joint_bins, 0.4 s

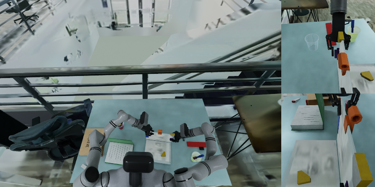R joints 25 74 -94 -58 -79 -90 86, 335 -267 125, 8 64 -77, 99 -13 0, 32. L joints -69 -104 100 63 98 80 -130, 352 -102 198, -7 -66 -74, -99 11 0, 19. Camera -72 -48 1233, 62 4 -78, 2 -100 -3

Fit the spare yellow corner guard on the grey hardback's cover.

128 128 128 129 128 128 128 142 126 129 128 126 128 129 129 96
